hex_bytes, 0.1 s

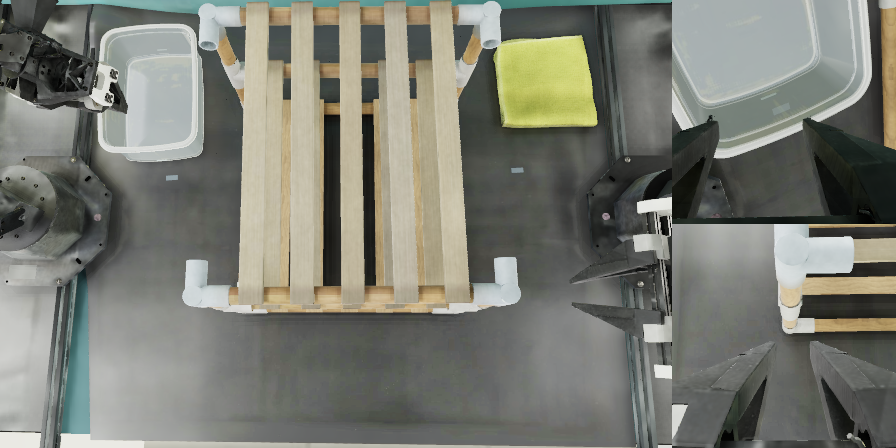R 230 516 35, -64 77 0, 0 0 100, 18. L -333 670 306, 32 95 6, 93 -30 -21, 45. Camera 811, -2 98 20, 100 2 0

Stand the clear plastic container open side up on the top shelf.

800800800800800800C6583D7AF80F8057F37926BC
